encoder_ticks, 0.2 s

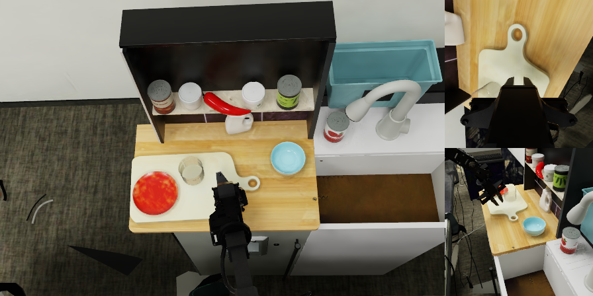R joints 11 -8 48 1 26 86, 267 59 54, 40 12 -91, -88 -23 -42, 13. Camera -1 0 937, 39 7 -92, 1 -100 -7
2174,1953,2590,2054,2338,3029,13

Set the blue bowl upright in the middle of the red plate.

2103,1989,2536,2039,2406,3043,19
